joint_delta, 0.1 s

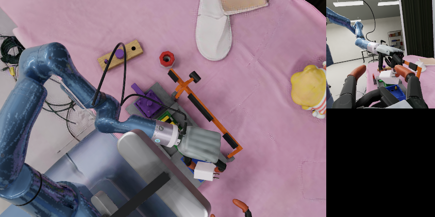R joints 15 -89 -10 -93 -89 85 71, 284 -171 208, 19 97 15, 97 -16 -17, 59, tips 29 92 127, 23 141 141, 4 69 73, -14 77 68, -33 79 67. L joints -56 -94 -16 -93 71 37 19, 324 -63 141, -22 -44 -87, 63 -74 22, 49, tips -17 89 124, -3 132 151, 7 71 81, 25 77 72, 45 80 77. Camera 223 -9 1374, 10 11 -99, 74 -67 0

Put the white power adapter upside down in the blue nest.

R500500500500500500500507i500499500r500500500 L467519513497501486554451t500500500i500500500l500500500
